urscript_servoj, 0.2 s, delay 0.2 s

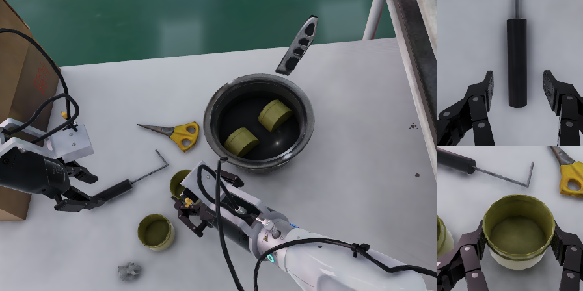R joints 50 -79 -75 64 -27 7 -36, 394 184 33, 49 69 -53, 81 -58 0, 61. L joints -78 34 64 -53 90 64 -20, 378 366 47, 13 -23 -97, -87 -50 0, 50. Camera 149 -2 701, 44 17 -88, 8 -99 -15
servoj([0.8798, -1.3781, -1.3031, 1.1096, -0.4719, 0.1254, -0.6271]) # right
rq_move(96) # right
servoj([-1.3615, 0.5922, 1.1206, -0.9170, 1.5768, 1.1094, -0.3532]) # left
rq_move(125) # left

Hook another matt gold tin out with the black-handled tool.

servoj([0.8488, -1.4348, -1.2247, 0.9956, -0.5244, 0.0332, -0.6482]) # right
rq_move(125) # right
servoj([-1.3615, 0.5922, 1.1228, -0.9175, 1.5794, 1.1078, -0.3553]) # left
rq_move(126) # left
